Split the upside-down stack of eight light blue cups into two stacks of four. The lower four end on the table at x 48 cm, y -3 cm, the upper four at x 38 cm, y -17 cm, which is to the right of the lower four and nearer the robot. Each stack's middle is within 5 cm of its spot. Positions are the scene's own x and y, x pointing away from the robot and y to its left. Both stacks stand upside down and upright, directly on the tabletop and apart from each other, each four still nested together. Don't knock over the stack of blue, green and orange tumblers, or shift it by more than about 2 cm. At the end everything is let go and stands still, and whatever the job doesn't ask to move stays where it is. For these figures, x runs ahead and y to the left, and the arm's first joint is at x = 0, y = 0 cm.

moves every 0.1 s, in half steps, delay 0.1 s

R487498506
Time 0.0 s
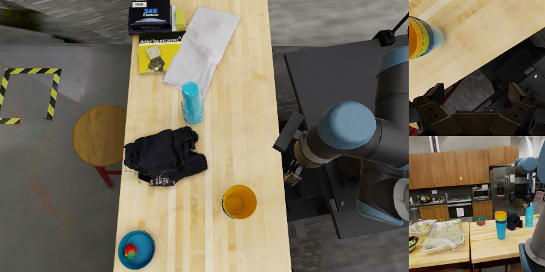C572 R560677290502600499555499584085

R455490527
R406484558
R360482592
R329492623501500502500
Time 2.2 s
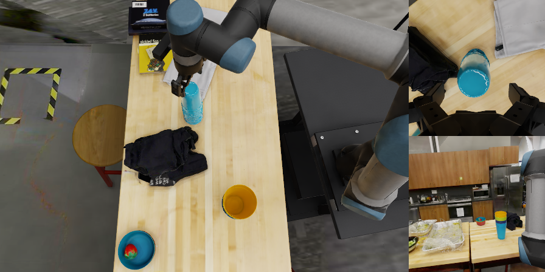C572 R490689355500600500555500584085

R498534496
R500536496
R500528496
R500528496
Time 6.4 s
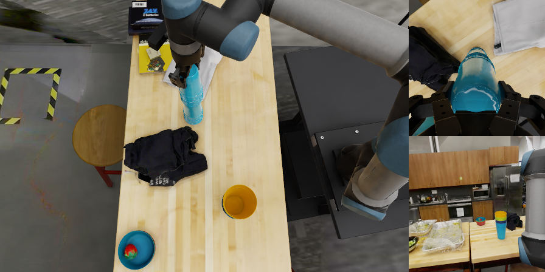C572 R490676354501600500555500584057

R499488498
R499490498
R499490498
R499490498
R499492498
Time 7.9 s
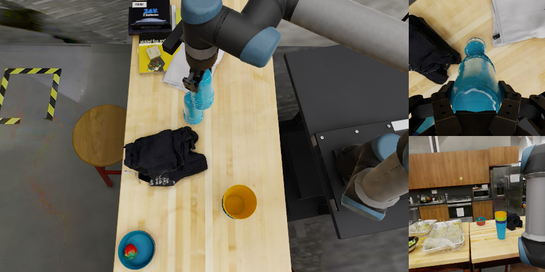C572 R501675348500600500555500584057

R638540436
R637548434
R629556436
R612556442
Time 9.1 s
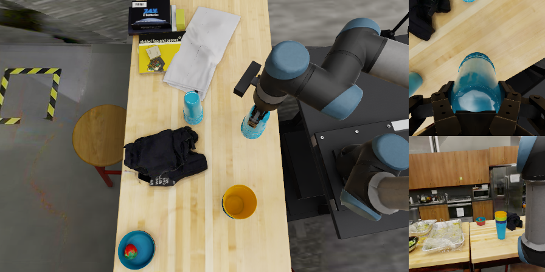C572 R540689329500600500555500584057

hold
R496536502
R493608504
R498670501
R505658497
R507584496
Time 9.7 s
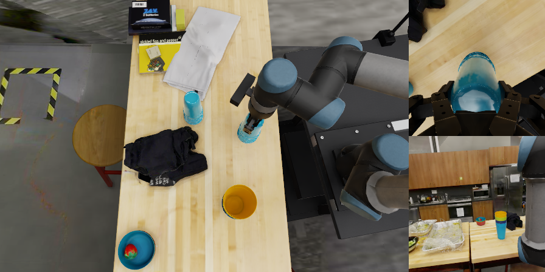C572 R540708329499600500555500584057

R502524499
hold
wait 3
R500512500
R500524500
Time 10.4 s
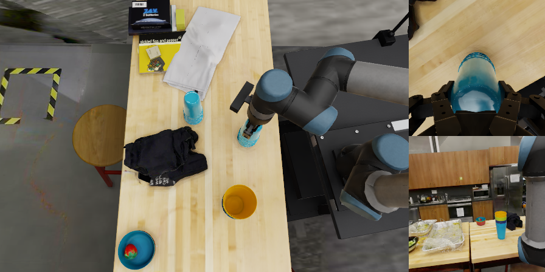C572 R540715329500600500555500584057

R500532500
R500528500
R500524500
R501516497
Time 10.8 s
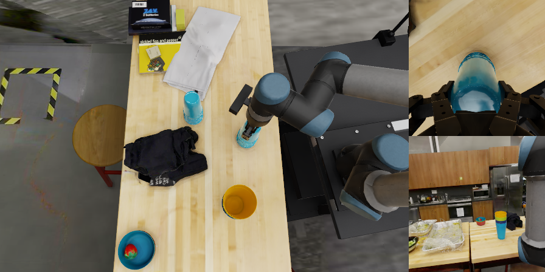C572 R540720329500600500555500584057

R501510497
R502504499499500498528
R502502499499500498528
R502500499500500500528
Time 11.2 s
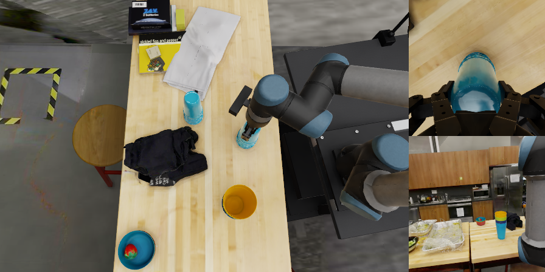C572 R540721329500600500555500584060

R500498500500500500523
R500486500500500500511
R500474500
R500466500
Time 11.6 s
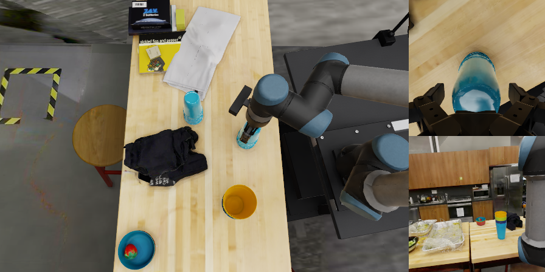C572 R541720329500600500555500584085

R498464501
R498462501
R498462501
R498462501
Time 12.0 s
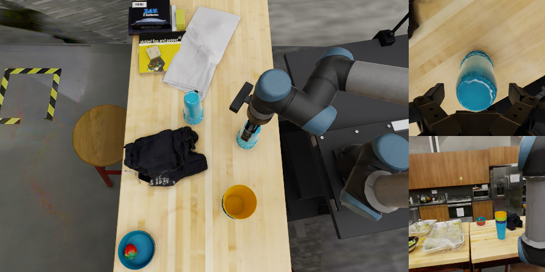C572 R541715329501600500555500584085

R498464501
R498476501
R498488501
R498494501
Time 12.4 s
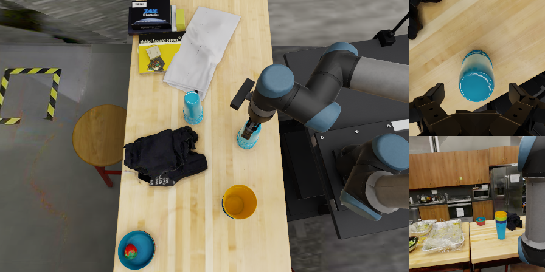C572 R541710329501600500555500584085

R498494501
R498496501
hold
hold
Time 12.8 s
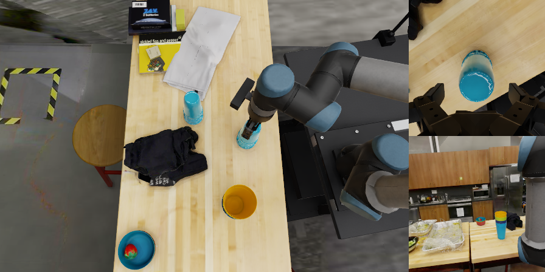C572 R540710329500600500555500584085

hold
R489494505
R460486522
R416478546
R376476566
R350480576
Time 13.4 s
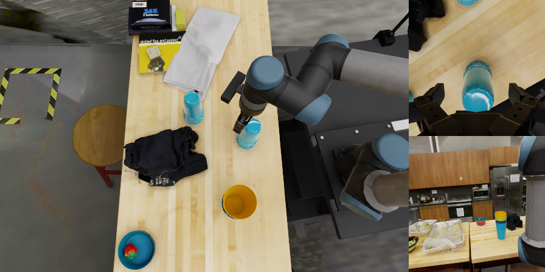C572 R531707334500600500555500584085

R339492580
R340506577
R357518566
R386522550
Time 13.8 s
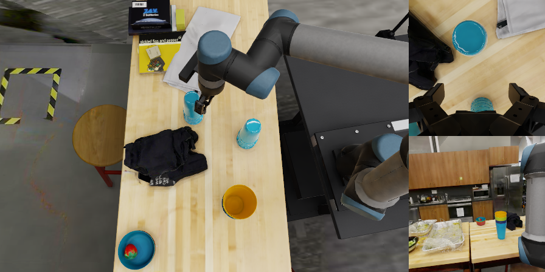C572 R502704348499600500555500584085

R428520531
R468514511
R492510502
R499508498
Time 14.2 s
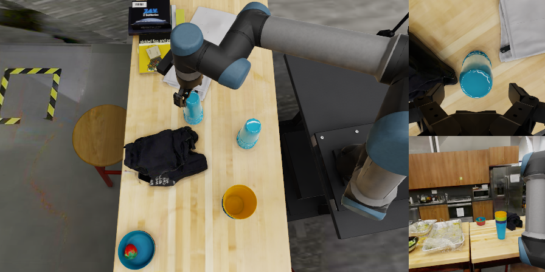C572 R490706354500600500555500584085

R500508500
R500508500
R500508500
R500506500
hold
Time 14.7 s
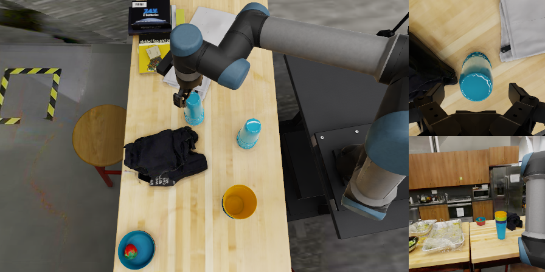C572 R490707354500600500555500584085

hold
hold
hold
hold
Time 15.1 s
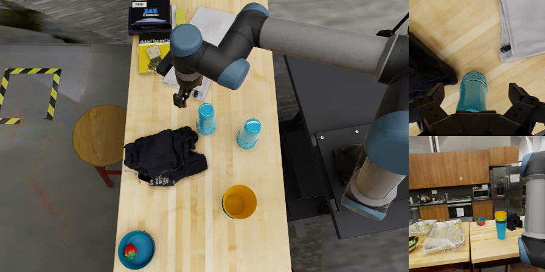C572 R490707354500600500555500584085

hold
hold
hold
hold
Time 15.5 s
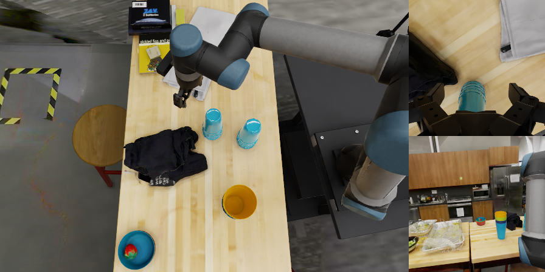C572 R490707354500600500555500584085

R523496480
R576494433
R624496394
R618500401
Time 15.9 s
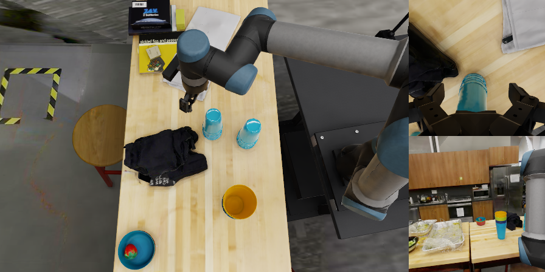C572 R498707347501600500555500584085

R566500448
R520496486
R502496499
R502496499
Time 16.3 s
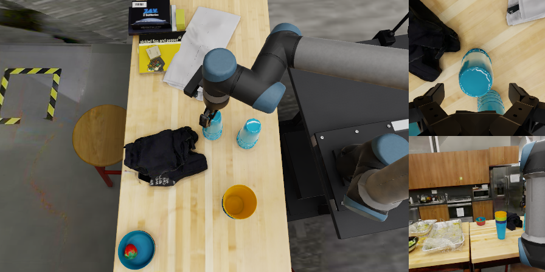C572 R509708338501600500555500584085

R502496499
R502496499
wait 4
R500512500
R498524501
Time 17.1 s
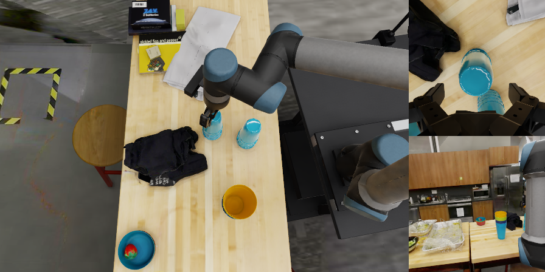C572 R509707338500600500555500584085

R496534502
R496536502
R498538501
R498538501
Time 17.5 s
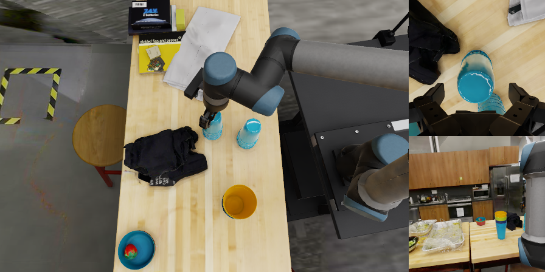C572 R509712338500600500555500584085

R497540499
R497540499
R499532498
R500528500
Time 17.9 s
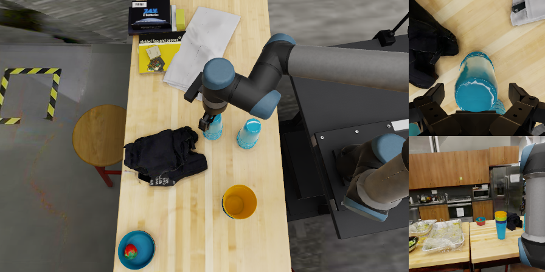C572 R508718338499600500555500584085

R500528500
R500522500499500498460
R502512499499500498460
R502504499499500498460
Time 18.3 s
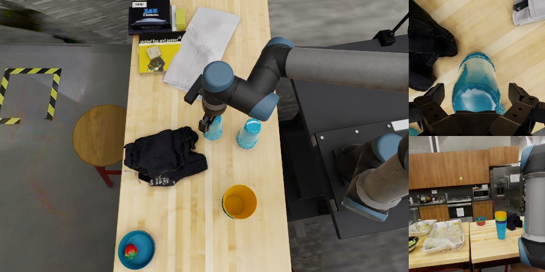C572 R508721338500600500555500584077

R500502500499500498460
R500500500500500500460
R500500500500500500460
R500500500500500500460
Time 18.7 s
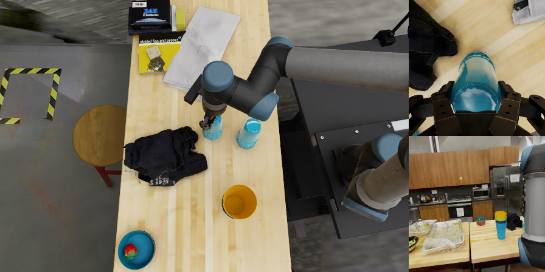C572 R508721338500600500555500584057

hold
R500496500
R498492501
R498480501
R496470502
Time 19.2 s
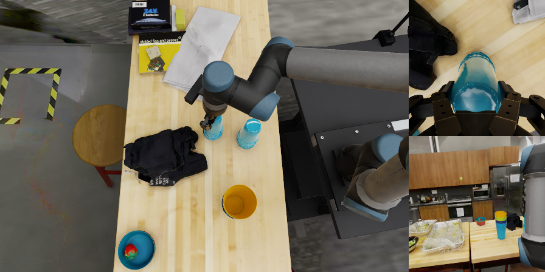C572 R509720338500600500555500584057

R498464501
R496464502
R498462501
R496462502
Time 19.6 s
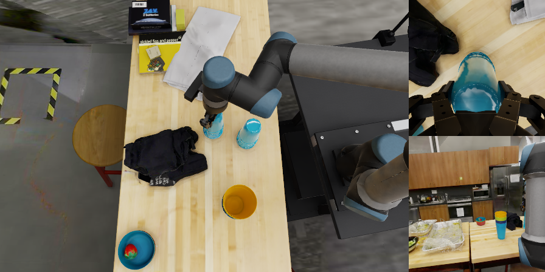C572 R509715338500600500555500584057

R498462501
R496462502
R496474502
R496486502
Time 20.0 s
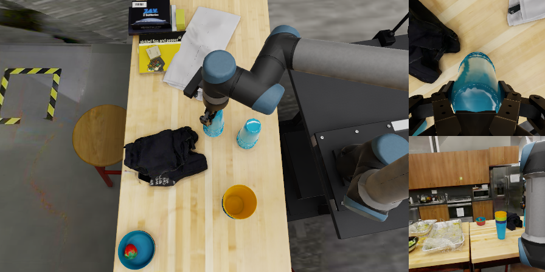C572 R509709338500600500555500584057

R496496502
R498496501
hold
hold
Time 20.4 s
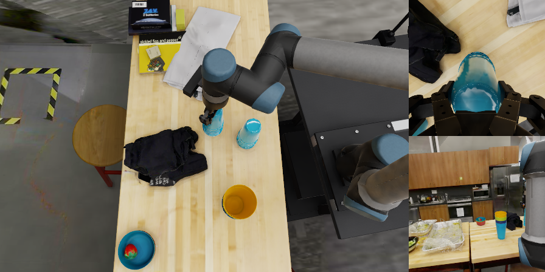C572 R508708338500600500555500584057

hold
R500500496
R502502486500508500490
R506504468500516500490
R511508450500526500490
R515510435500532500490
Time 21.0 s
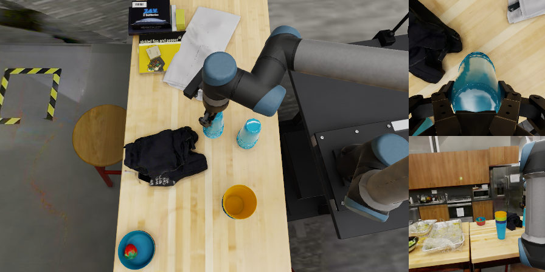C572 R509708334500600500560500580057

R518512424500538500490
R524514417500540500490
R529516414499544498490
R533516412499544498490
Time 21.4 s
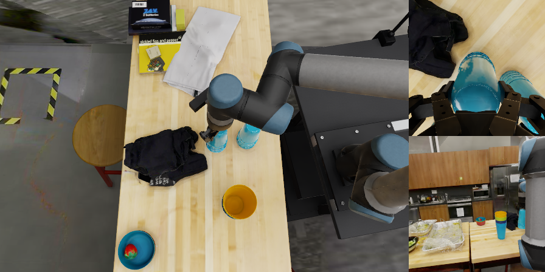C572 R512710321500600500577500564057

R534516416500546500490
R536516420500544500490
R535516427500542500490
R534514434500536500490
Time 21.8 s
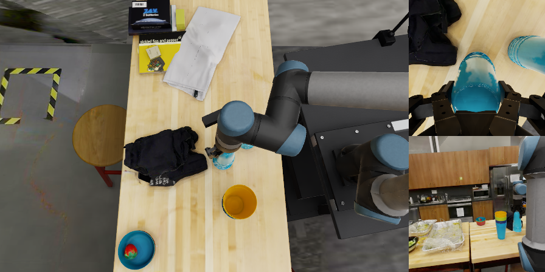C572 R518712306500600500592500539057

R531514445500530500490
R525510461500522500490
R515508477500514500490
R508504489
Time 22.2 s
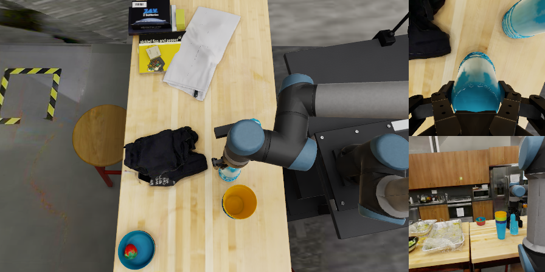C572 R522714297500600500597500523057

R504504496
R504504498
R504504498
hold
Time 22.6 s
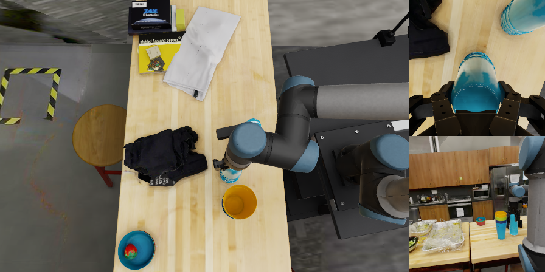C572 R523714296500600500598500520057

hold
R500514500
R500524500
R500534500
R500530500
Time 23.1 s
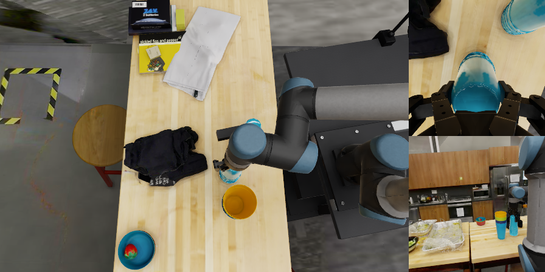C572 R523717296499600500598501520057

R500528500
R500518500
R502512499
R502506499499500498528
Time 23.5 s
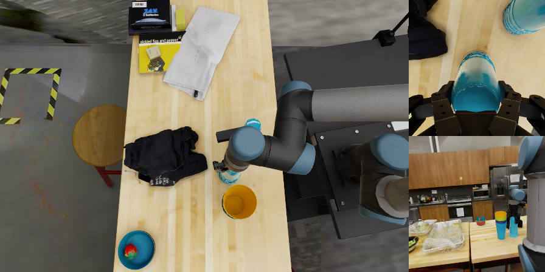C572 R523720296499600500598501520057

R500504500499500498528
R500502500499500498528
R498502501499500498523
R501490502500500500511
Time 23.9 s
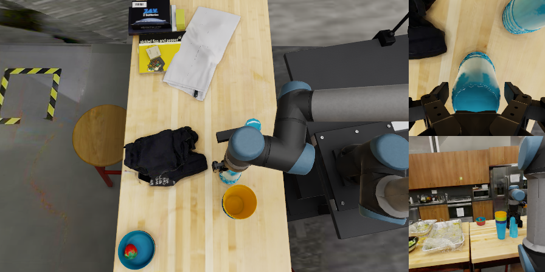C572 R523720296500600500598500520079

R498476501
R498466501
R496462502
R498462501
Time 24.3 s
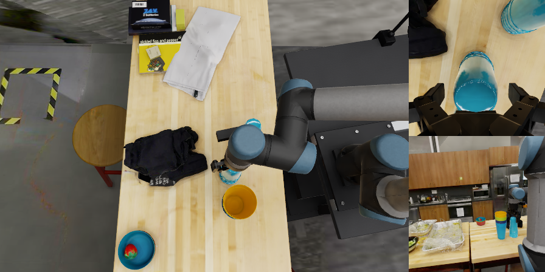C572 R523717296500600500598500520084

R498460501
R498460501
R498464501
R498476501
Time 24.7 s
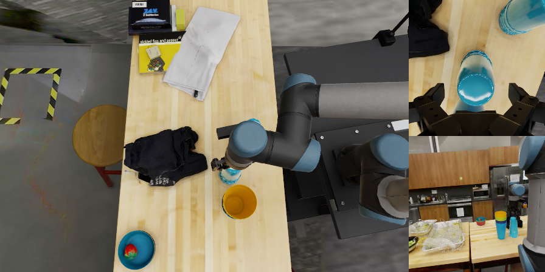C572 R523711296500600500598500520084

R498486501
R498492501
R498492501
R498494501
R498494501
R500496500
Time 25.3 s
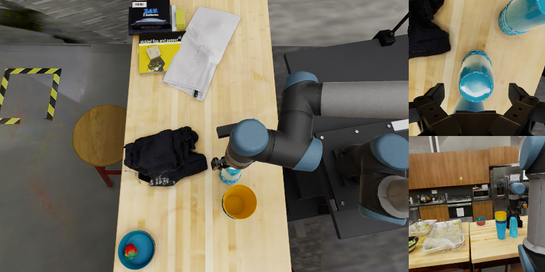C572 R523709296500600500598500520084

hold
hold
hold
R496472502
R495410503
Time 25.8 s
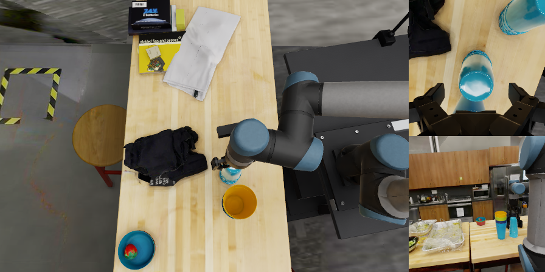C572 R523709296500600500598500520084

R496354502
R504362498
R504426498
R502480499
